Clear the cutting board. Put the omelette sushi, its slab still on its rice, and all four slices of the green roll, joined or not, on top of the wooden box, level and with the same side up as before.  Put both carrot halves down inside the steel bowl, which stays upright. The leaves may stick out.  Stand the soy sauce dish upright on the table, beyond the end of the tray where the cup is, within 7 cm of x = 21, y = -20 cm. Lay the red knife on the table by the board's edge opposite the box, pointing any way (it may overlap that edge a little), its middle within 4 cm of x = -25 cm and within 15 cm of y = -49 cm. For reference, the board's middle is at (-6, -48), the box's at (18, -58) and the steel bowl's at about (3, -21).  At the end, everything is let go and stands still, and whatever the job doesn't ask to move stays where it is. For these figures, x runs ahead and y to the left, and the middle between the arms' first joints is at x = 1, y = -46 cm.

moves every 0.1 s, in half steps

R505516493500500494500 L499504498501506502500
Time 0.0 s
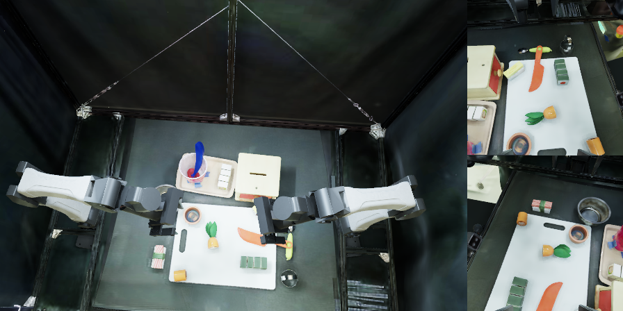C568 R525766302429570491487499599073 L467767307573567488485499401073

R511534488502502490500 L499510496501510504500
R517550480501506486500 L497520487502524509500
R522566473502508480500 L495530478502536512500
R528586468502512475500 L494540471505546515500
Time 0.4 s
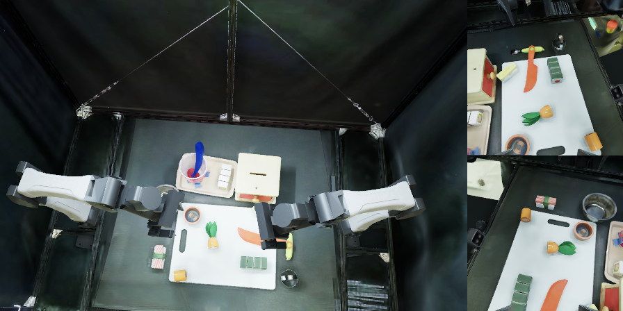C568 R527769298431572491486500599073 L467767305571568481475500403073

R531594468504516471500 L493552467506554519500
R533604464504518468500 L493560464508558522495
R532612467506520466500 L493558464508558519495
R527594479505518472500 L497538471506544513500
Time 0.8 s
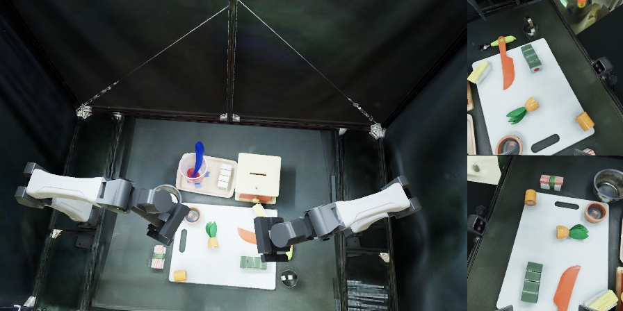C568 R530778292438578493490501600073 L465774302559574469453500412065

R527594482505518472500 L495536473505544512500
R526598478505518472500 L495540470508548512500
R524588482506514474500 L496538474505538512500
R523594483505514472500 L496544474508540512500
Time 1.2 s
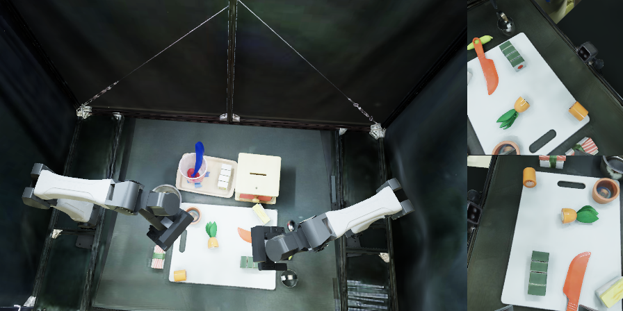C568 R533788287446584497497501600073 L464778299548578460436500423067

R521596482505516475500 L494546468509546513500
R518600482505516475500 L492554462512554514496
R517600483505514475500 L493560458512558514496
R509582492504512480500 L492564460512558511495
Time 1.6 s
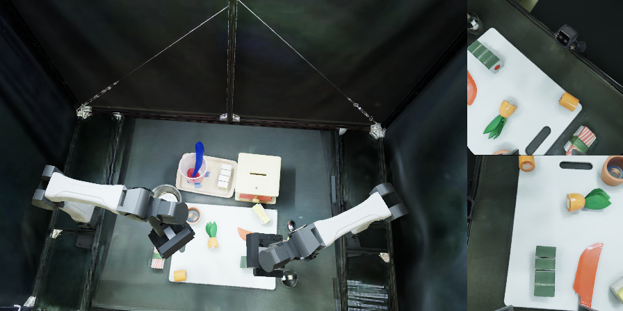C568 R532797283452588499502502600073 L463784295533583456420500440061

R505566496503510485500 L493564458513560510500
R510552502505506488500 L491568458513560510500
R517546504505504488500 L492570457513558510500
R519542507507504486500 L495554470509542508500
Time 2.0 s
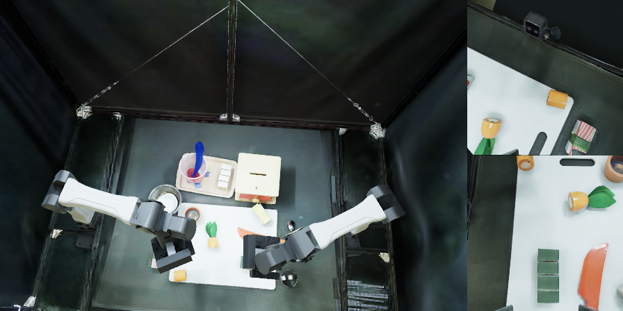C568 R531800282452588499505503600073 L463793290517587455406500465061

R519542507507502486500 L494550474508536506500
R519542507507502486500 L495546475507530505500
R519542507507502486500 L494550474508528506500
R516536507507502489500 L492552478508524509500
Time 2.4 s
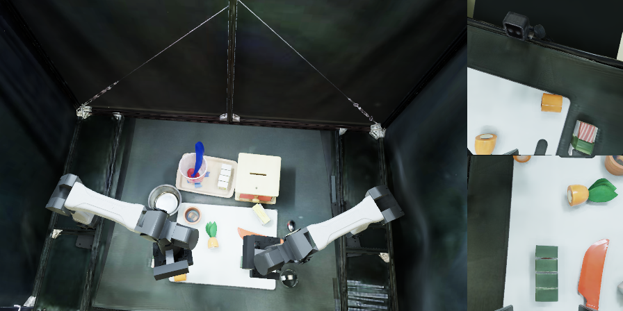C568 R532803283456590501505501600073 L463797286511589455402501478061

R511522504505502493500 L493548485506518508500
R506508500 L494544490506514508495
R501500502 L492544491506512508495
L489550491506512510500
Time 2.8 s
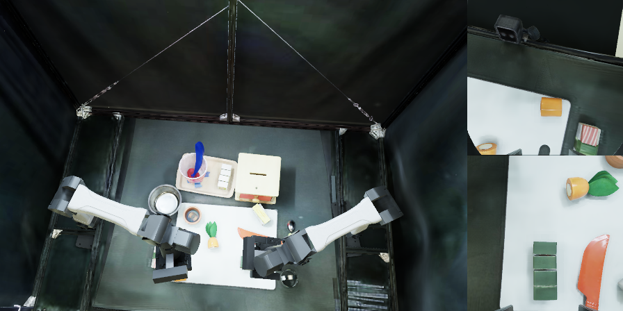C568 R533805283457590503506500600073 L464799284510589455401503484054

L489552491506512510500
L486554493508512512500
L485550495508508512500
L482546497508506512500
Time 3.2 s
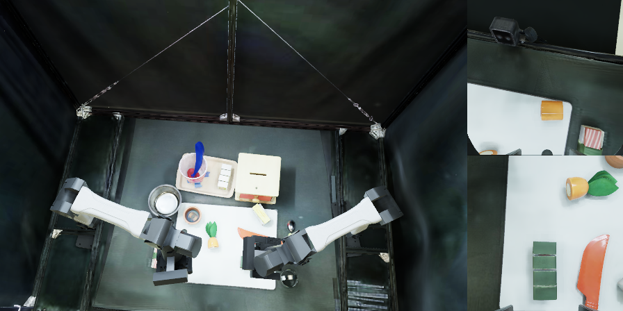C568 R533805283457590503506500600073 L464800283509589455401503488055

L482542500508504512500
L481542503508504512500
L483542504508504512500
L483542504508504512500
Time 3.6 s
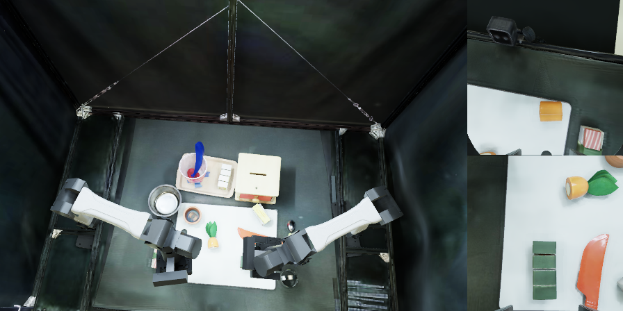C568 R533805283458591503506500600073 L464802283507590456401502489055

L485534505506502510500
L491520502502502506500
L496506501
hold
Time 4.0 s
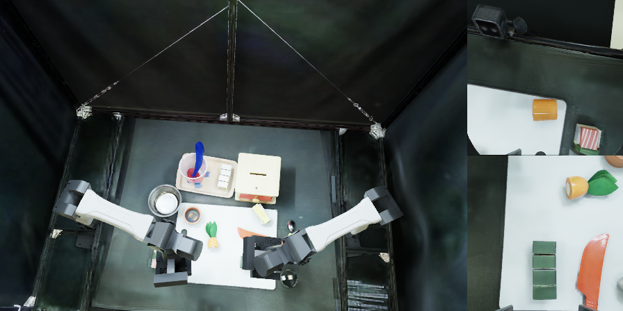C568 R533805283458591503506500600073 L462805283503591458401499490055

hold
hold
R489522499 L495528491500498503500
R476546499 L490556482501494504500
R473558499 L483568480502494509500
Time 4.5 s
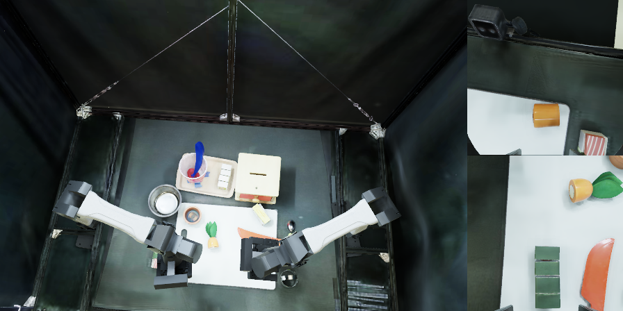C568 R531809282457590503506500600073 L462811281504590457400500491055

R478560505 L484562482503492510500
R480550507 L494548484504492507500
R478540505 L501534486503492503500
R484534503 L501528489501494502500
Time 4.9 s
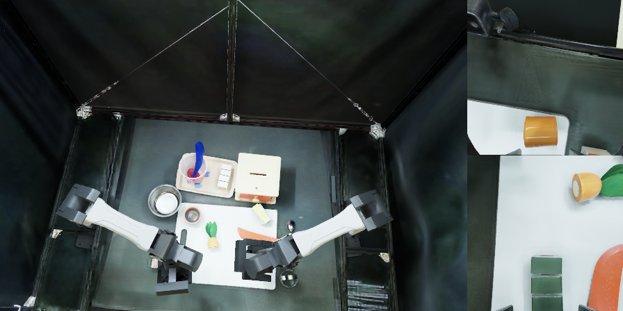C568 R528817282458591504507499600073 L461819278503591458401498490055

R487528503 L498522491501494502500
R490522503 L498518494503494503500
R491518502 L502514493501494502500
R491516502 L506512492
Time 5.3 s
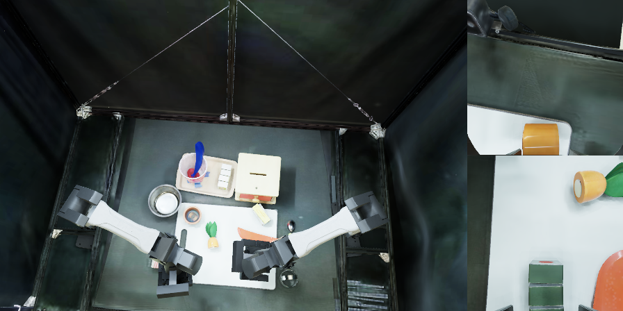C568 R526820283458591504507499600073 L462821277503591458401498489055

R492516499 L506512492
R491518502 L507512489500496500500
R493516501 L508510488
R496512501 L505506493
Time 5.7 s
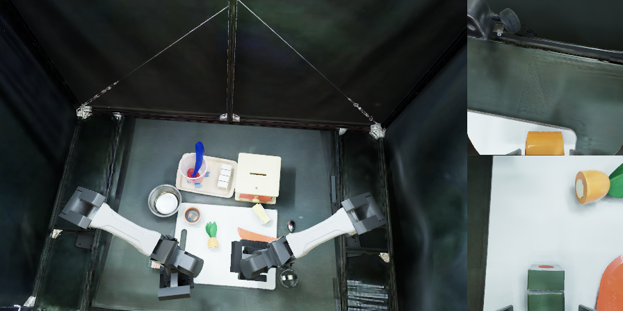C568 R525822283458591504507498600073 L463823275504591458401499489055

R497508500 L500504497
R497504500
R497504500
R497504500
R497504500
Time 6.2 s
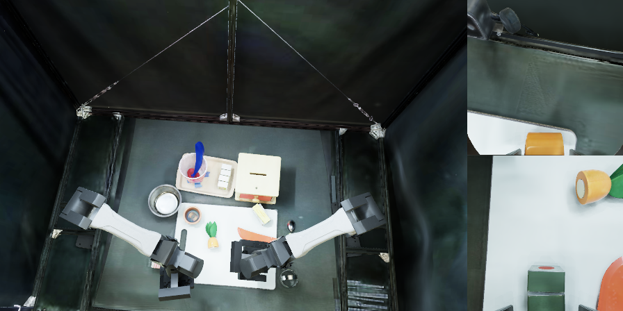C568 R525823283458591504507499600073 L463823275504591458401499488055

R498504501
hold
hold
hold
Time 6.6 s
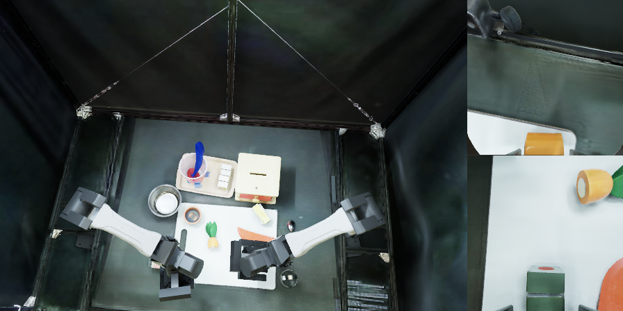C568 R525823283458591503506500600073 L463824275504591459401498487055

hold
hold
R500500500498500501460 L503498500499500498467
R500500500498500501460 L503498500499500498467
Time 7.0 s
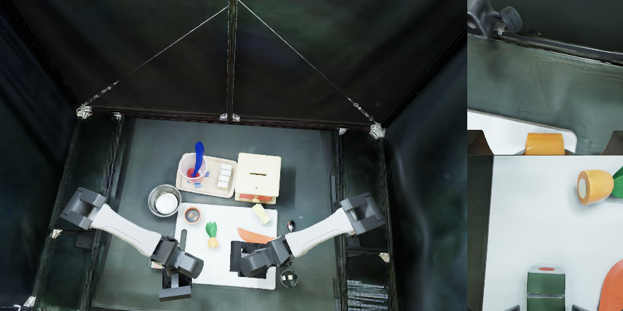C568 R525823283458591502506500600047 L463823275504591458401499487039

R500500500500500500460 L500498500500500500480
R499496498500500500481 L500500500500500500485
R497496500500500500484 L500498500500500500485
R497496500500500500485 L500498500500500500485
R497496500500500500485
R485462495498500507490 L519460497498500494490
